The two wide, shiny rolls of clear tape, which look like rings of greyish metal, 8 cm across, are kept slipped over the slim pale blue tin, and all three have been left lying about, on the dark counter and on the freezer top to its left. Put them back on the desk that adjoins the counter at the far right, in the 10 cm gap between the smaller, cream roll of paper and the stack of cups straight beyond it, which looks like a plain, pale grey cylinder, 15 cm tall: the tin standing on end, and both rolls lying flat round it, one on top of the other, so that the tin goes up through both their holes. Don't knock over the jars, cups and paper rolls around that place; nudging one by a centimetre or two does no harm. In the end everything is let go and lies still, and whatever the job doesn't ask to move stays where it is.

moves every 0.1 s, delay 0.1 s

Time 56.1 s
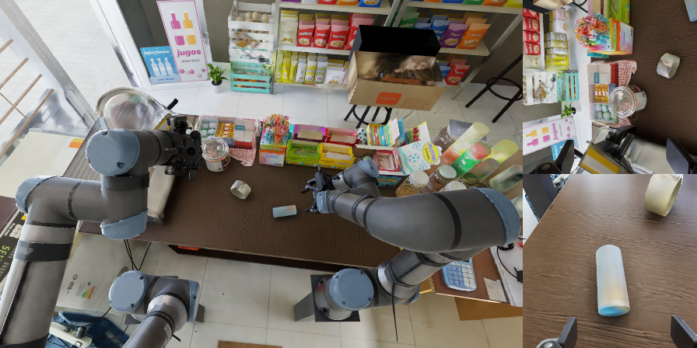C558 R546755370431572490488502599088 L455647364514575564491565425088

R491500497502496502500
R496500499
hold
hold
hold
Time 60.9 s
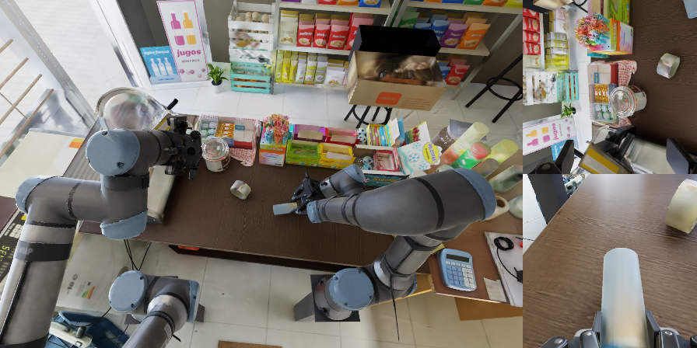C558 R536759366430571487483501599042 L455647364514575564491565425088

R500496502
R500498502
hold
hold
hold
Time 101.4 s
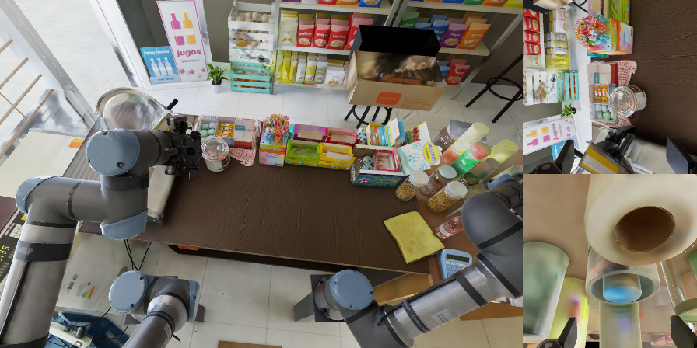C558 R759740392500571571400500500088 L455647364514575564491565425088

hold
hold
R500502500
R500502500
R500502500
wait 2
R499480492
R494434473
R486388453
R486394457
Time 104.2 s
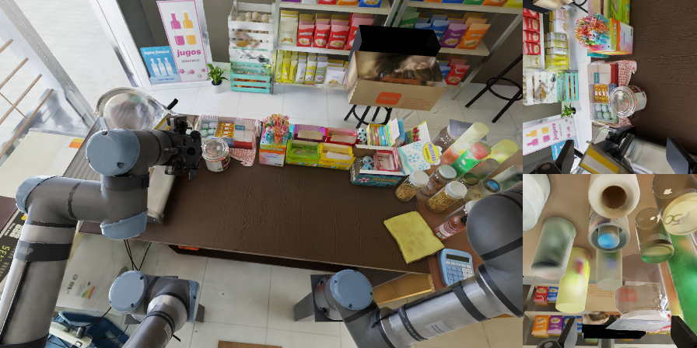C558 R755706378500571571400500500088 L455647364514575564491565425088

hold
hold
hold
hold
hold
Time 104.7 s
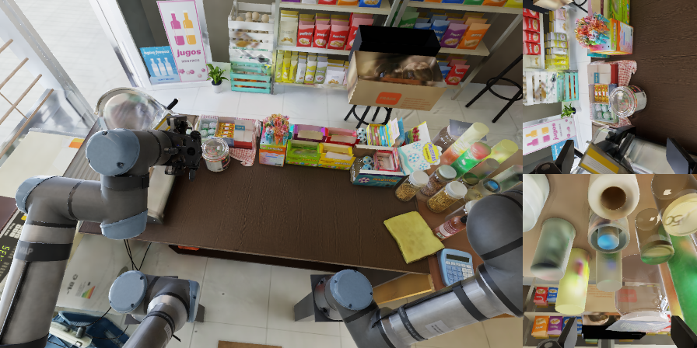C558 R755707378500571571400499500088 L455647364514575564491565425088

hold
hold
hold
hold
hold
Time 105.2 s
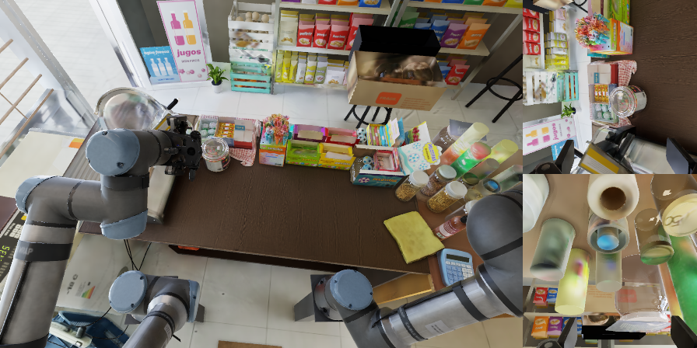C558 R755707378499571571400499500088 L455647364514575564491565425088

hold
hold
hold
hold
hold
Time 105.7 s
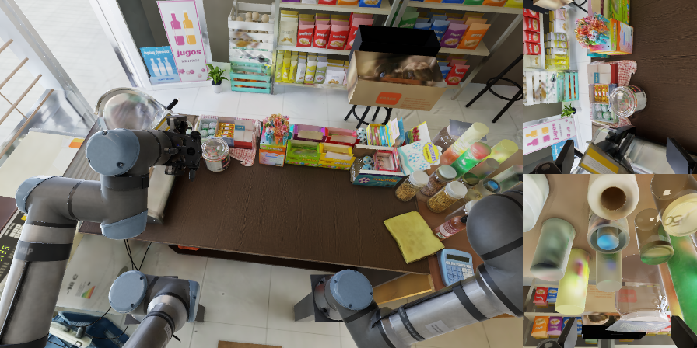C558 R755707378499571571400499500088 L455647364514575564491565425088

done
